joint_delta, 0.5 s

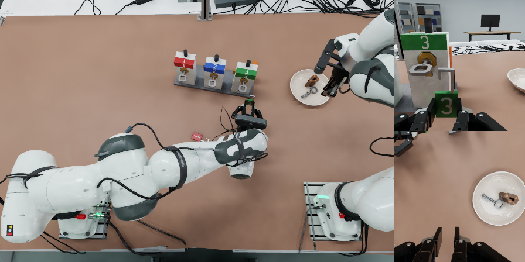R joints 35 -31 -18 -148 -12 119 -35, 370 -430 264, 0 -1 -100, 86 -50 1, 22. L joints -87 59 19 -81 89 129 -138, 404 -185 86, 95 -21 -22, -22 -98 -2, 33. Camera -43 32 1043, 32 2 -95, 0 -100 -2

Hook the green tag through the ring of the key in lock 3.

R500500500500500500500501 L519516522521530512470467
